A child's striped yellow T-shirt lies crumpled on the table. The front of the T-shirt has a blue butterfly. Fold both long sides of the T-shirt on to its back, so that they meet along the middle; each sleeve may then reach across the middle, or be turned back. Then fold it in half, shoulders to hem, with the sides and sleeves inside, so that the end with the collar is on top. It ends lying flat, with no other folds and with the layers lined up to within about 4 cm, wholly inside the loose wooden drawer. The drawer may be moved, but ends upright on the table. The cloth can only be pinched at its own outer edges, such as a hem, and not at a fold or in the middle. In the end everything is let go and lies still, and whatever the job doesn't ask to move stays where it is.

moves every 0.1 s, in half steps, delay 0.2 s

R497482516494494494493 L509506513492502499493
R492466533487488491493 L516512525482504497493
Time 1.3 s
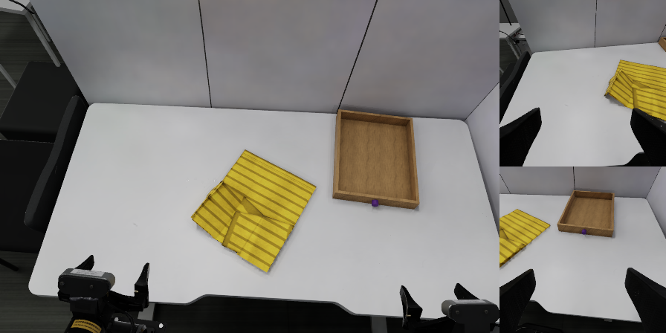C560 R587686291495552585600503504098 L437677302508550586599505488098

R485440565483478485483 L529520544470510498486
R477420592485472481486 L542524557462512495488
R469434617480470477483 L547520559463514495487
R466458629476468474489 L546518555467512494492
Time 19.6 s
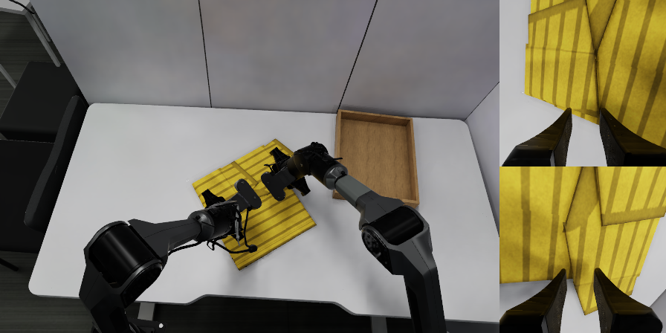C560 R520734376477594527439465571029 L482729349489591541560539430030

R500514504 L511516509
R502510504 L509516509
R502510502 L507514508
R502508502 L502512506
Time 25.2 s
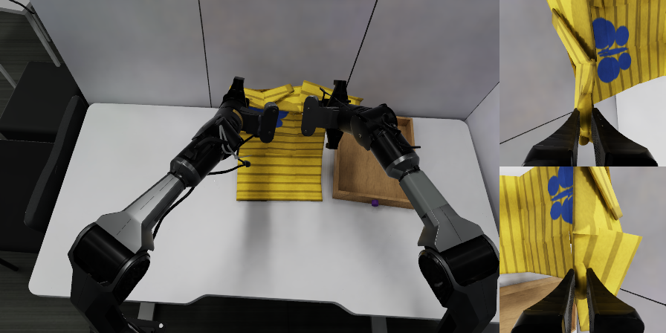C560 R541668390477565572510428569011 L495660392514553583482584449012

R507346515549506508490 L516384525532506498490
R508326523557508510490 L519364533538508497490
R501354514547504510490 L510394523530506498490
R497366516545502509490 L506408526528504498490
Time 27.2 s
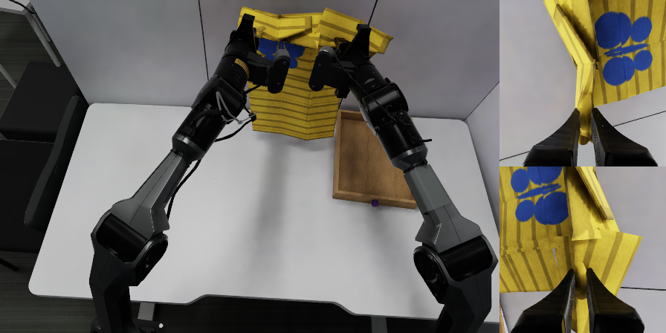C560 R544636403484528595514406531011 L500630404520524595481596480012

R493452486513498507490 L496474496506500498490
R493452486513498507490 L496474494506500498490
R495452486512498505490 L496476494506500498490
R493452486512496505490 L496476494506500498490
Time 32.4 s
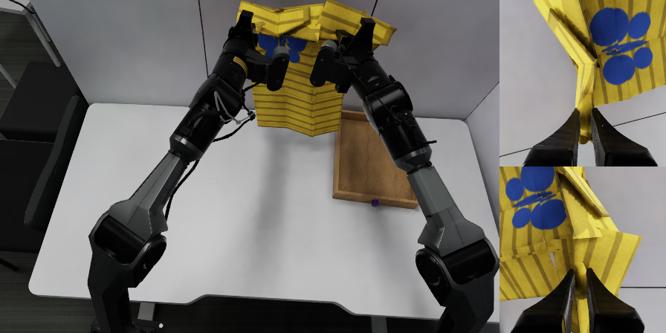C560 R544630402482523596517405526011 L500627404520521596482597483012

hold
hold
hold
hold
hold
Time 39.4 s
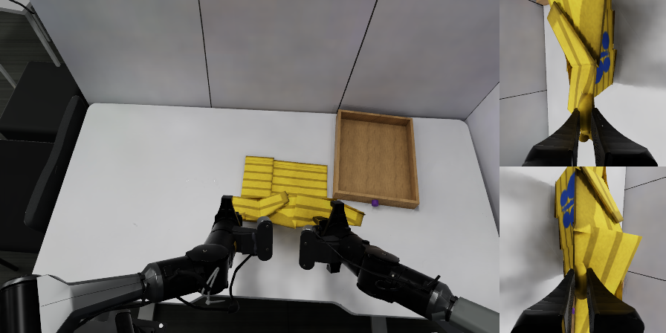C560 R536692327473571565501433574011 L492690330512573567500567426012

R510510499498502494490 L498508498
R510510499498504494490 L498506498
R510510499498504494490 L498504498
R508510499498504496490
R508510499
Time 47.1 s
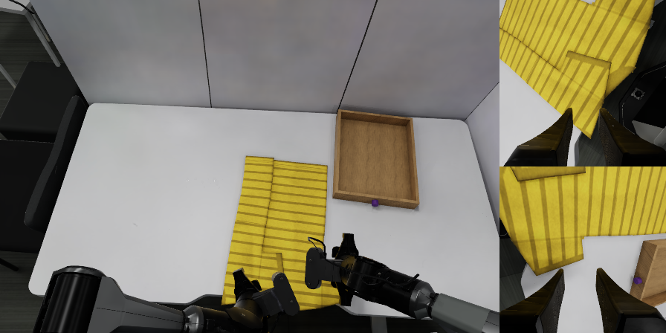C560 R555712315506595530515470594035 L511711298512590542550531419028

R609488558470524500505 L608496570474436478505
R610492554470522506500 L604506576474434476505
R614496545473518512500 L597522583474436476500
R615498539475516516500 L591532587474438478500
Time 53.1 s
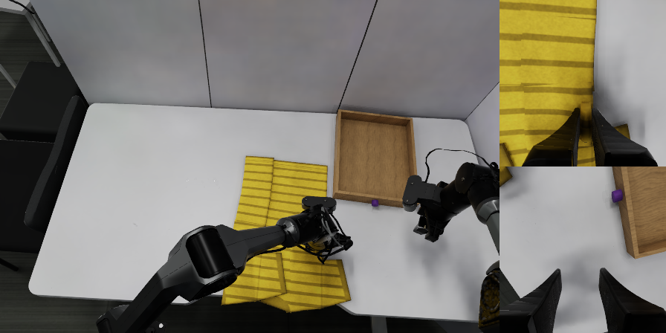C560 R601711334491600502542502591041 L543732330524596511596477486012

L443406516497500460490
L433424519497500464490
L429438519499500466490
L447454518502500474490
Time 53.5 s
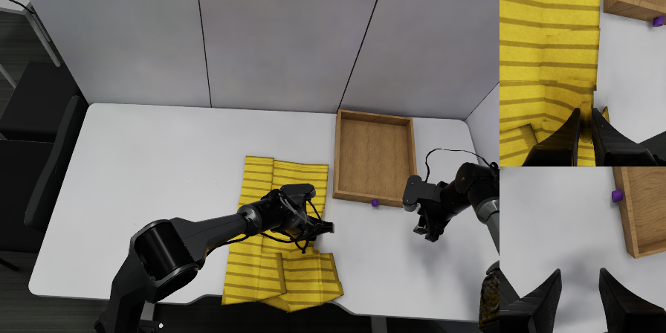C560 R601711334491600502542502591041 L533718331543590507590458488012

L445472518502500476490
L437484519502498476490
L453488516503500482490
L453500518503498482490
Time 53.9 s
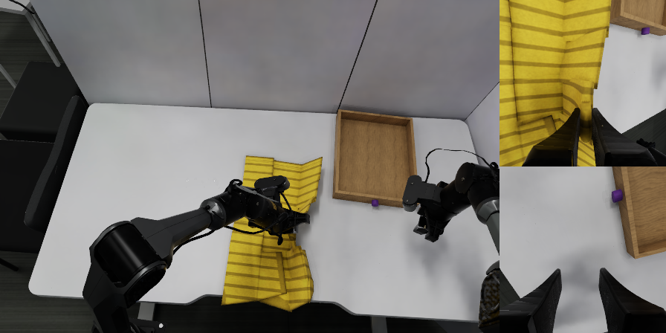C560 R601711334491600502542502591041 L523715333554584505584447489012

L455508517503498482490
L463506515505500484490
L473510514505500486490
L481512513505500488490
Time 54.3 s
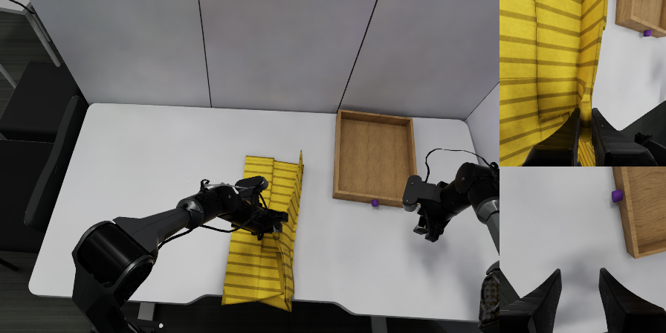C560 R601711334491600502542502591041 L514719334561579504579440490012

L483516509503500488490
L485520511503498490490
L489516509502498494490
L492512507
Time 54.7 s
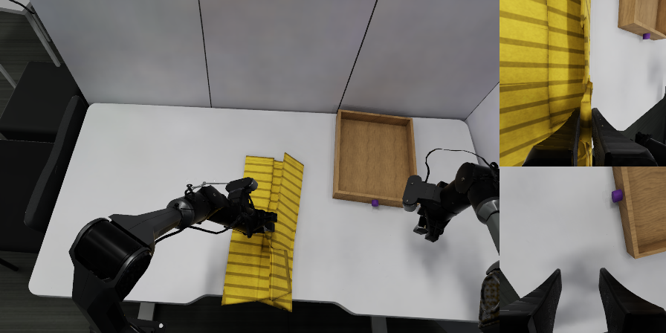C560 R601711334491600502542502591041 L511722335565576505576436489012

L494510506502498496490
L496512504
L496514506502498494490
L494514506500498494490
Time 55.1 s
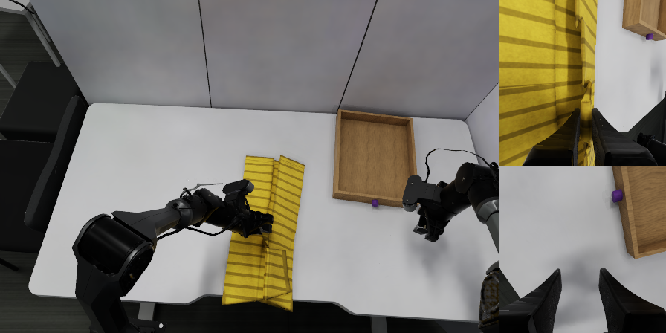C560 R601711334491600502542502591041 L511724335566575505575435489012

L496508506
L498502504
L500496502
L500496502
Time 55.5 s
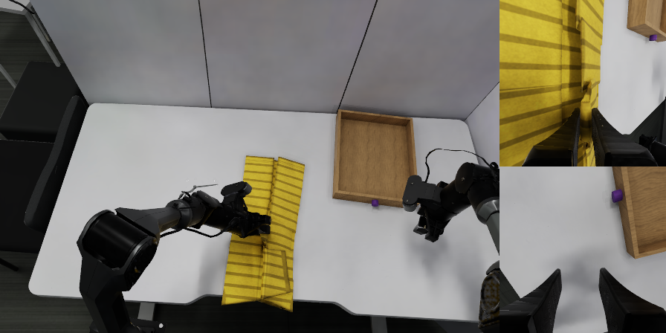C560 R601711334491600502542502591041 L510726336566575506575434490012

L500496502
L502494502
L502494500
L502494500
L502494502
L502494502
L502494500
L502494500
L502494502
L502494500
R491492519504494498500 L502494500500500496517
R483482535506490496500 L502494502500500496517
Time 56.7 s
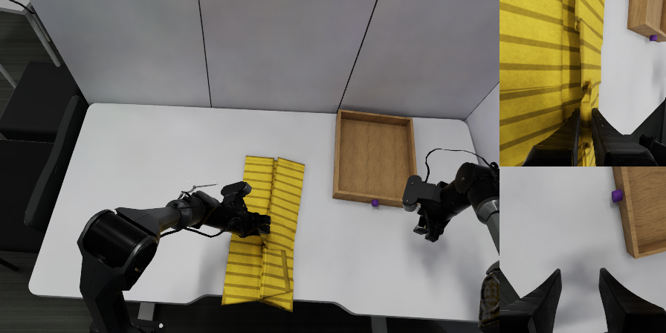C560 R601711334491600502542502591041 L510727336566575506575434490012

R463482565510482495500 L488468501502502500513
R446486582512478495500 L474442500502504502500
R432500587508476495500 L491458467493518515508
R424512586506476496500 L517486437484532527507
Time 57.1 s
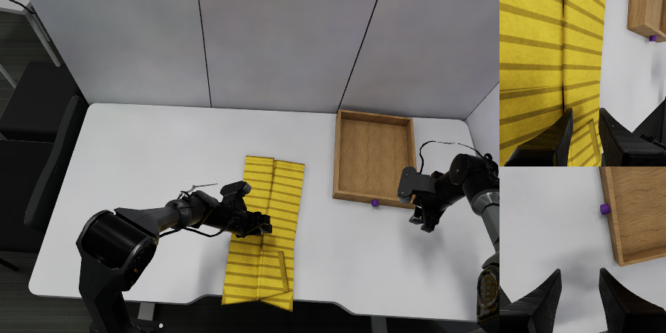C560 R595708345492599507533496594041 L507723335565576505576436489030

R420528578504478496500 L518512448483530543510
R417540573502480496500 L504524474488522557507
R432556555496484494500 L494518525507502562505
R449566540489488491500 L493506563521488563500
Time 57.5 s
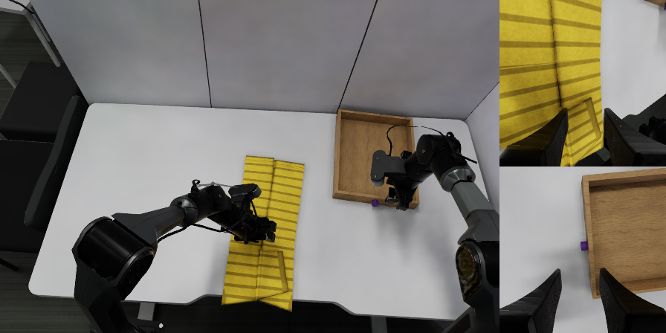C560 R581714358492600506521496598041 L509725329544589490587455481042

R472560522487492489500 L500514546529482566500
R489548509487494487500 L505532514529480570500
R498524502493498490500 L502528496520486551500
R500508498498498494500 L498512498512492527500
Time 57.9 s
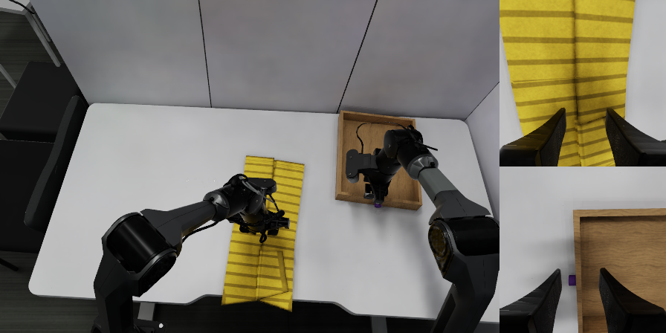C560 R577724362497600499516501599041 L510729334508600505599493485043

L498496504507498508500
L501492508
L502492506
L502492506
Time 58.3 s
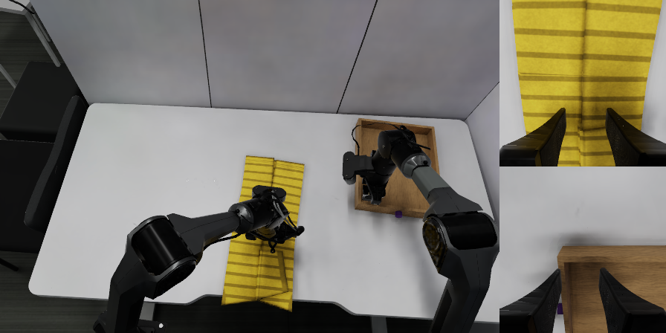C560 R577725362498600498516502599041 L509731333500600508599501487043

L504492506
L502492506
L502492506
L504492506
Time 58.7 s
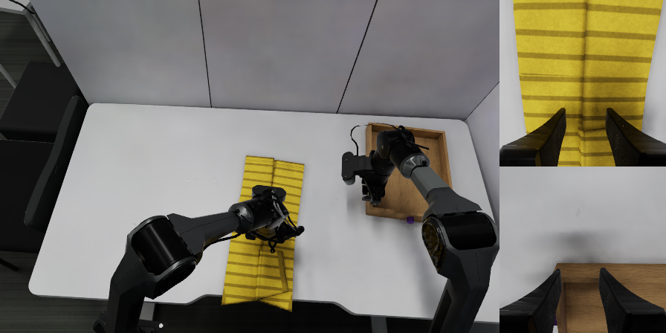C560 R577725362499600498515502599041 L509731333500600508599501487043

L504492504
L504492504
L502492506
R515500491 L504492506
R533500481 L504492506
R554502470 L504492506
R570502467 L504492506
R560504477 L504492506
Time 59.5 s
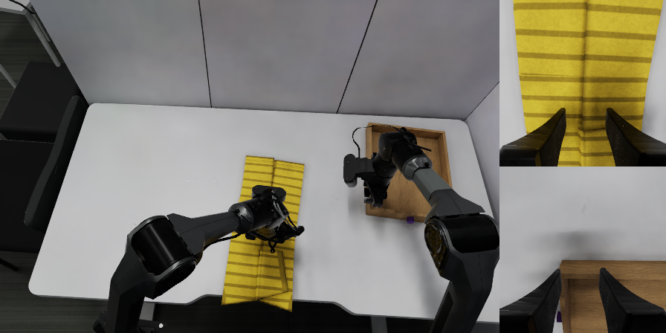C560 R581724357499600496516504599041 L509731333500600508599501487043

R555504482502500500500 L502492504
R547502482 L500494502
R545502483 L500496500
R539502485 L500496500
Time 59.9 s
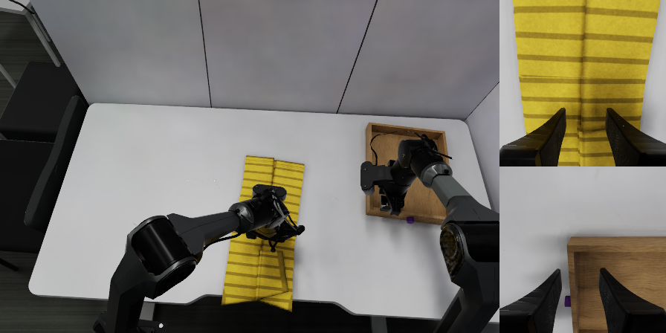C560 R589724353499600496516504599041 L509730334501600509599500487043

R533504489 L500496500
R528504494 L500496500
R524504496 L500496500
R524502496 L500496500
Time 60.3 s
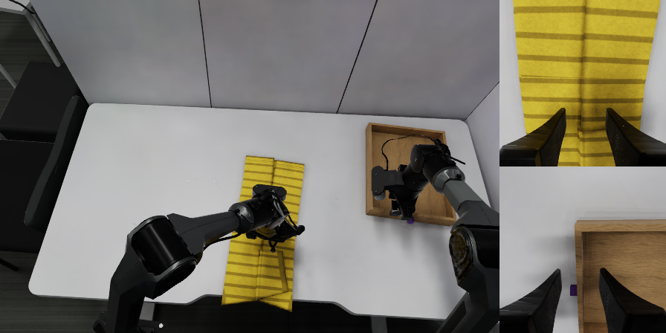C560 R593724350498600496516504599041 L509730334501600509599500487043

R522502494 L500496500
R522502494 L500496500
R520502496
R514504499
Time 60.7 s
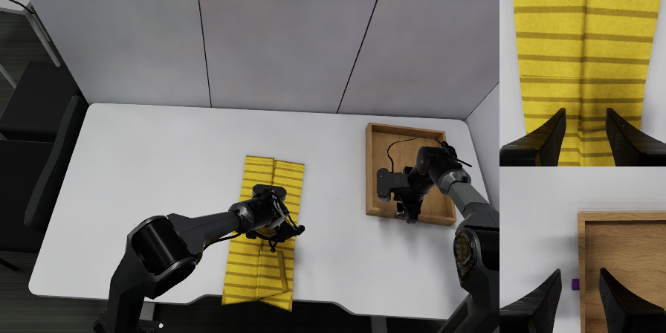C560 R596724349498600496516504599041 L509730334501600509599500487043

R510504501
R506504504
R506502504
R506502504
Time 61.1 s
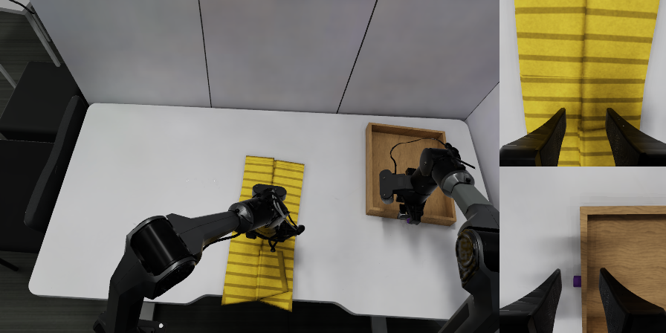C560 R597724348498600497516503599041 L509730334501600509599500487043

R506502504
R506502504
R506502504
R506502504
R504502502
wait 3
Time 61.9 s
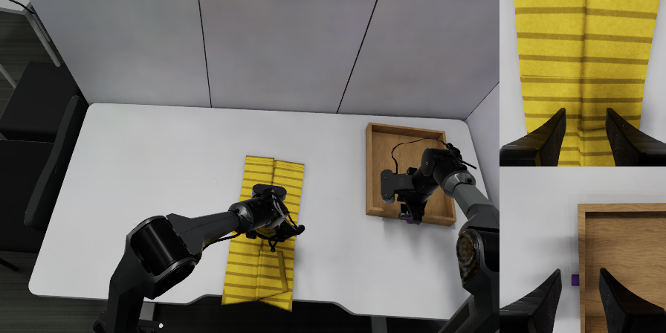C560 R598724349498600498516503599041 L509730334501600509599500487043

R502512500 L498504502
R502524502 L496508502
R502532502 L496516502
R502538502 L494522502
R500532500 L494524500
R500528500 L492528501
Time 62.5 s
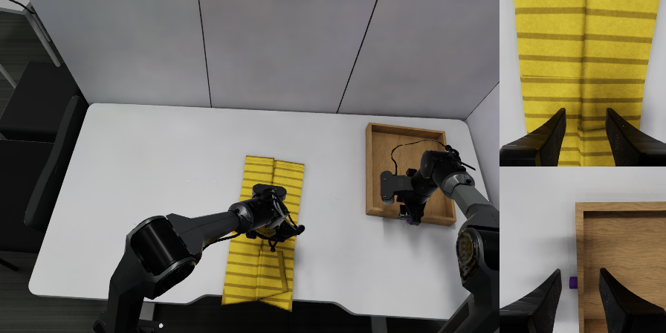C560 R598727349499600499516502599041 L509730334501600509599500487043

R500526498 L492532501
R500526498 L492534501
R500526498 L492534499
R500524498 L492532499
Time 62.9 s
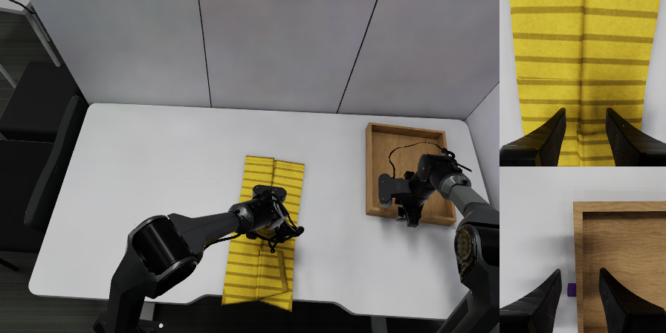C560 R598731349498600499516502599041 L510732334502600510599500486043

R500522498 L492532499
R502518498 L492526501
R502514498 L490522501
R500510498496500500460 L490518499498498502460
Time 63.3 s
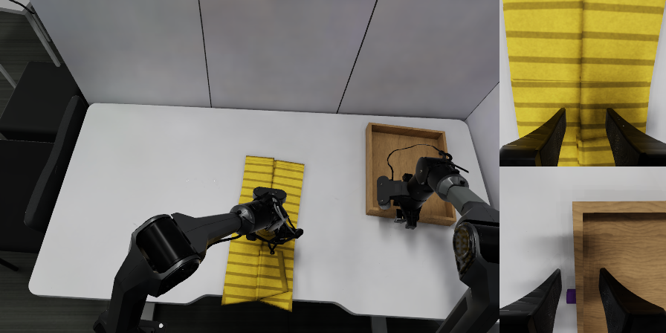C560 R598733349498600499516501599041 L510734334501600510599500485043

R500508498496500500460 L490518499498500502460
R500508498496500500474 L490518499498498502472
R500506500498500500493 L492516499498498502489
R500506500498500500492 L492516499498498502489
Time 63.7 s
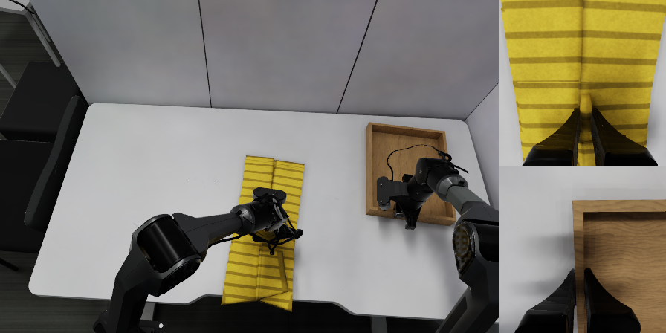C560 R598733349498600498516502599008 L510735334501600510599500485012

R500506500498500500492 L492516501498498502489
R500506498 L492516501
R500506498 L492516501
R500506498 L492516501
R500506498 L492516499
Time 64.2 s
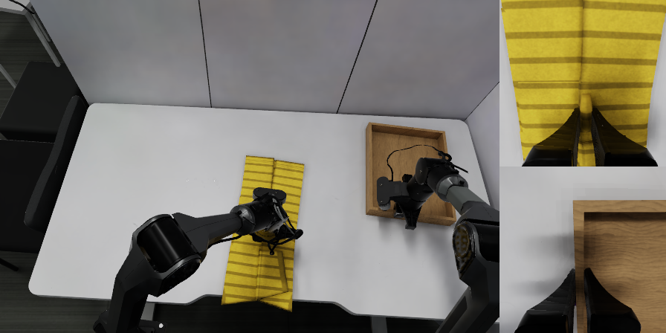C560 R598733349498600498516502599008 L510735334501600510599500485012

R500506498 L494514498
R500506500 L494508498
R500506500 L494508498
R500506500 L494508498
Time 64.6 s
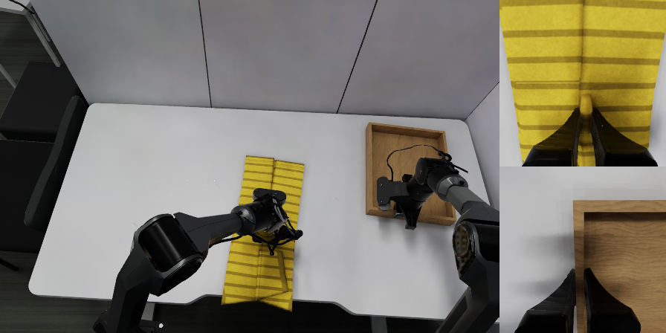C560 R598733349498600498515502599008 L509736334501600510599500485012

R500506500 L494508498
R500504500 L494508498
R500504500 L494508498
R500506500 L494508498
R500506500 L496506498
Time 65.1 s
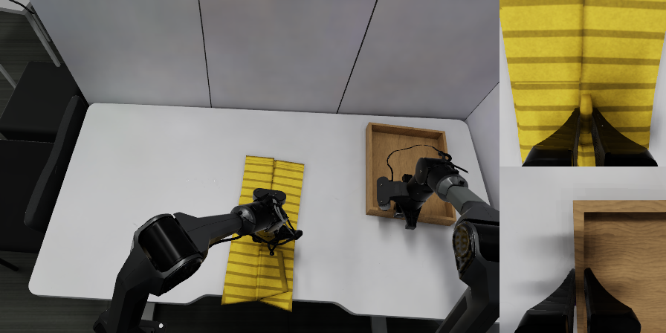C560 R598733349498600498515502599008 L509736334501600510599500485012

R500506502 L496506498
R500504500 L496504496
R500504500 L496504498
R500506500 L498504496
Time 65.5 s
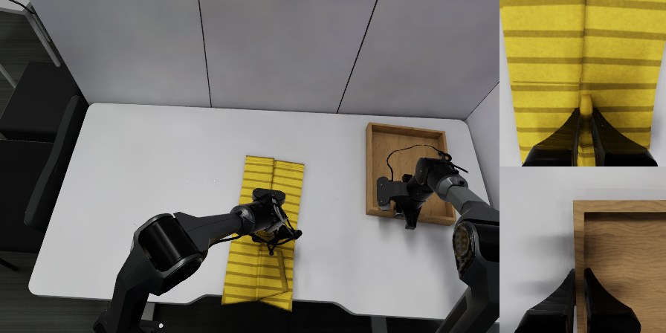C560 R598733349498600498515502599008 L509736334501600510599500486012

R500504502 L498504498
R500504500 L498504498
R500506500 L498502498
R500506502
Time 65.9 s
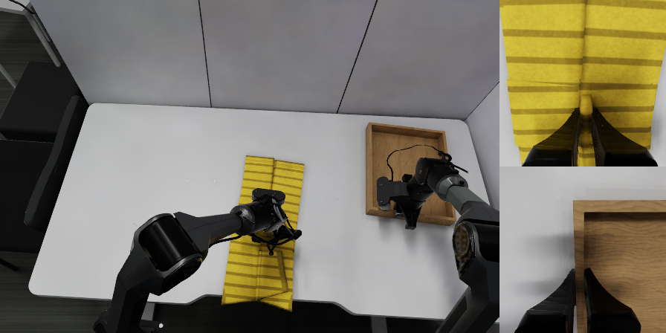C560 R598733349498600498515502599008 L509736334501600510599500486012

R500504500
R500504500
R500506500
R500504502
R500504500
R500506500
R492504499500510500492 L486502503498506500490
R484504495500518500492 L475500508498512500490
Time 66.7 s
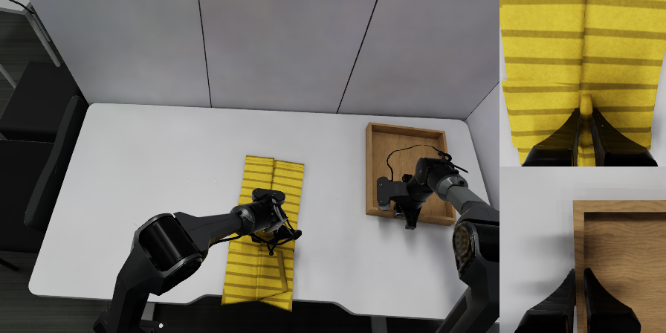C560 R598733349498600498515502599008 L509736334501600510599500486012

R471502492498532500492 L459500515498520500490
R461502485498546500492 L447498520500526500490
R455502485498552500492 L448494524500530498490
R457502487498554500492 L450494524500534498490
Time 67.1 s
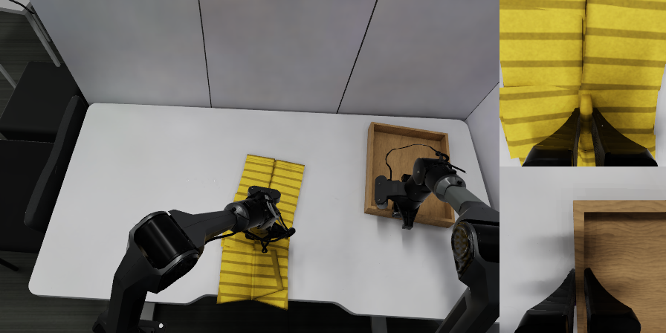C560 R595733349499600500525501597008 L503737337501600509597502477012

R459502489496550500493 L454494526500540498490
R463502491496548502493 L456494525500544498490
R465502491496546502493 L460494527500546498490
R465502493496544502493 L464494527500548498490
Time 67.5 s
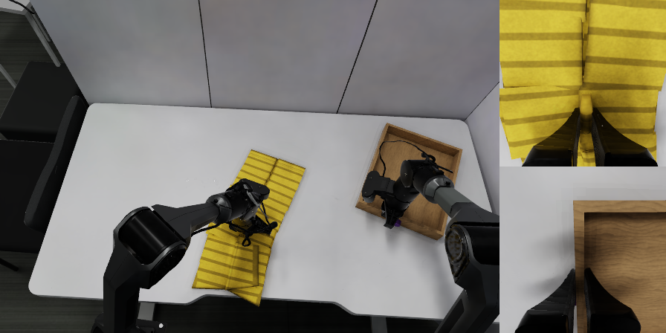C560 R589733349500600500548500588008 L494737342502600508590501457012

R463502493496544500493 L468494525500548496490
R462502495496544500493 L470494524500548496490
R462502499496544500493 L472494524500548496490
R462502503496542502493 L474494524500548498490
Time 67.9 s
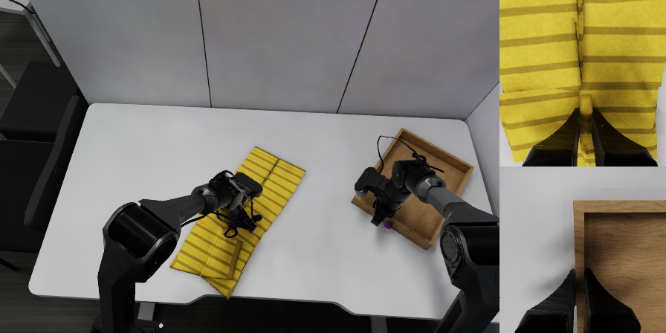C560 R585733349500600500566500575008 L488737346505600506576500435012

R460502505496540502493 L478494524500548498490
R458502507496540502493 L482494525500548498490
R457502509496542502493 L488494525500548498490
R457502509498542502493 L494494523500548498490
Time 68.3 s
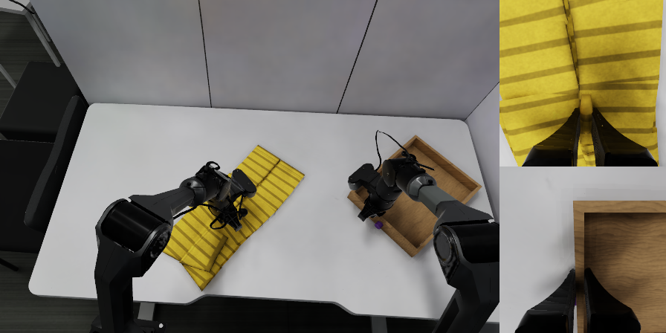C560 R580733351500600500581500559008 L482737350507600504553500415012

R455502511498544502493 L498494520500548496490
R455502511498544500493 L500494520500548496490
R453502514496544502493 L501494518500550498490
R453502514498544502493 L503494518500550498490
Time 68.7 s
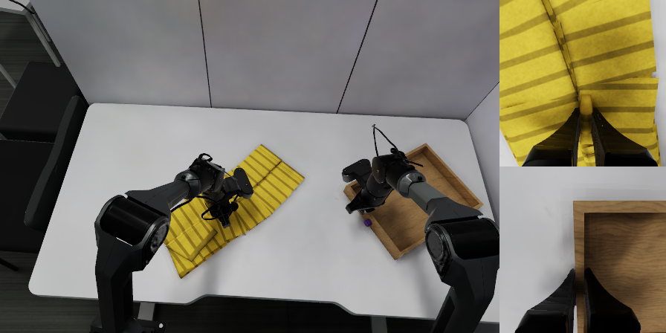C560 R575733353501600500591500542008 L481737353508600501532499405012

R451502516498544502493 L505494514500548498490
R453502514498544500493 L507494512500542496490
R463502511498532500493 L509494507500530496490
R467504509498528500493 L509494507500524496490
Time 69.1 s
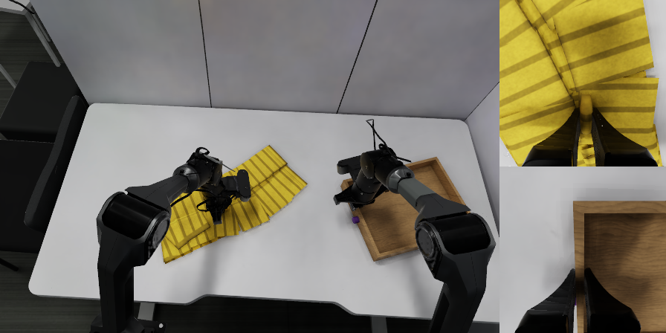C560 R569734355501600498599500517008 L480737355508600499504498400012

R469504508498524502493 L509494507500522498490
R469502508500522502493 L509494507500520498490
R469504508500520500493 L508494505500520498490
R474504506500514500493 L506494506502514498490
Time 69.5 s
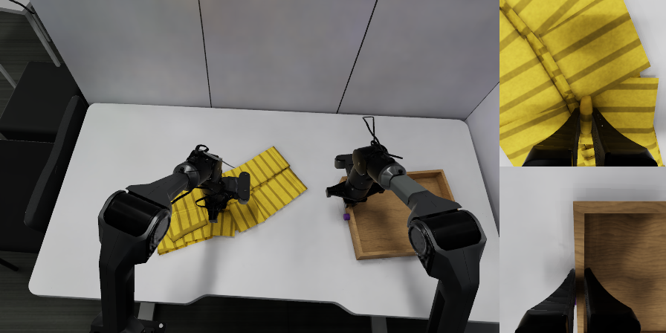C560 R566734357500600498600500503008 L480737355508600497493498400012

R472504506500516500493 L506494506502514498490
R472504506498516500493 L506494506500514498490
R474504506498514500493 L507494508500514498490
R478504502498508500493 L506494506500510498490
